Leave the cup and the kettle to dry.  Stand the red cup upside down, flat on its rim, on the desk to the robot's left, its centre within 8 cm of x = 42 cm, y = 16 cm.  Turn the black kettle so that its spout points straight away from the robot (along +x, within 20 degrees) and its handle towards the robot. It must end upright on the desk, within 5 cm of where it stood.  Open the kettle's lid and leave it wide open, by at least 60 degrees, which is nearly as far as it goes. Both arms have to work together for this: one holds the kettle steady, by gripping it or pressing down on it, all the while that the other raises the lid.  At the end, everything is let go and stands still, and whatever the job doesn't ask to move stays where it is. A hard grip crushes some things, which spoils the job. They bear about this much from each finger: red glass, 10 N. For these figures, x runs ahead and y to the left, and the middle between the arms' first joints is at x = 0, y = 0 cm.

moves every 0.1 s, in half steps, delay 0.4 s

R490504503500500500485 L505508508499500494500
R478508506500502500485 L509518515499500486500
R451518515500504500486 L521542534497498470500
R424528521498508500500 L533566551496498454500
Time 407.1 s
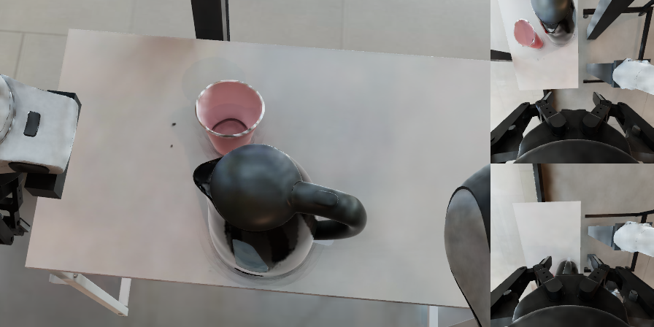C572 R565677293498600501489501401085e556594174 L441681301499600498488498401085e430594185

R394542528498512500500 L545598574492498434500
R379554534496514500500 L551622590489500425500
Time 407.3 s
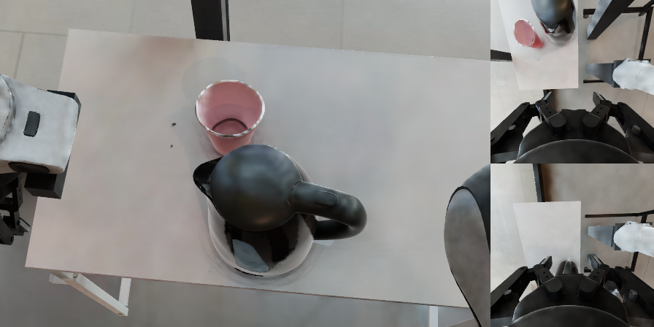C572 R565677293499600502490501401071e556594174 L441681302500600499488499401085e430594185

R371564536494514501500 L552636600486500421500
R371566538492514501500 L550642608487498423500
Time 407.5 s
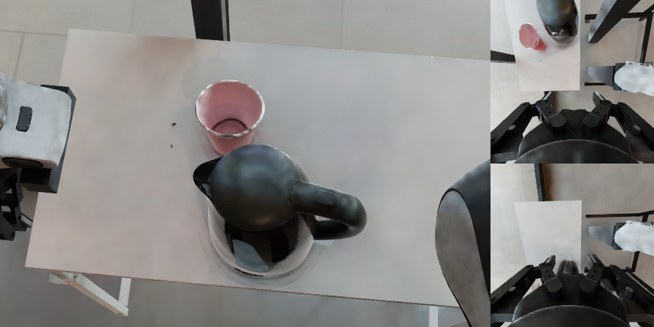C572 R561677295499600503489503401070e555594175 L443682305510600500489501401085e428593188

R381562537492514501500 L547640618487500427500
R389554539492514501500 L546638626489502431500
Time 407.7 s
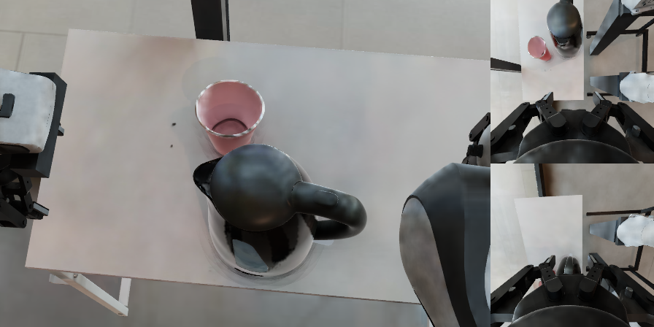C572 R552679297500600504487504401070e555593176 L448688310530595499490502401085e426590197

R413542534492512503500 L546638626490506433500
R433532531494510503500 L546640628490508433500
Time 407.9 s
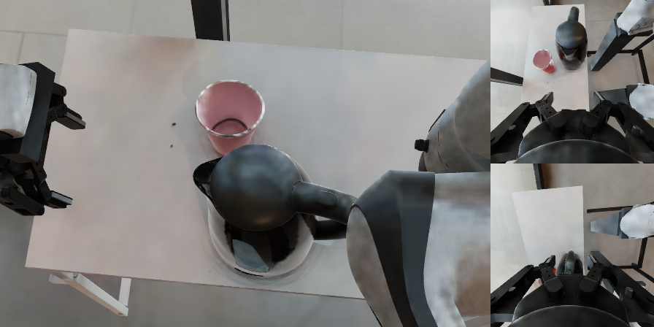C572 R540684299501600504484504401070e555591181 L453699317557582497492502400085e425587215

R458522522494508505500 L546644622492510434500
R475516516494508505500 L545644614494510436500
